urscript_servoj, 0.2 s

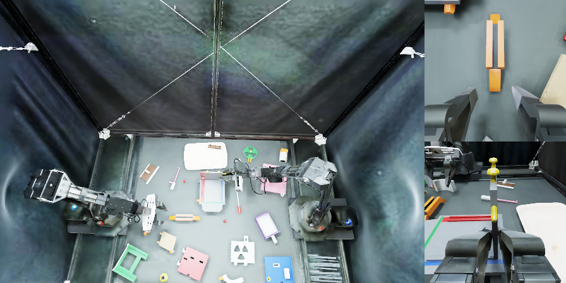R joints -39 19 45 -48 -52 22, 173 -38 85, 0 94 -33, 100 -1 -3, 6. L joints -5 -22 68 -168 -15 -17, -12 204 59, 0 -50 -87, -100 -1 1, 43. Camera -212 12 1254, 44 -1 -90, 2 -100 2
servoj([-0.6732, 0.3247, 0.7898, -0.8375, -0.9150, 0.3841]) # right
rq_move(231) # right
servoj([-0.0856, -0.3853, 1.1818, -2.9274, -0.2631, -0.2967]) # left
rq_move(87) # left

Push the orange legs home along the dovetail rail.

servoj([-0.6736, 0.3305, 0.7954, -0.8500, -0.8957, 0.3917]) # right
rq_move(255) # right
servoj([-0.0744, -0.3850, 1.1912, -2.9634, -0.2604, -0.2455]) # left
rq_move(81) # left
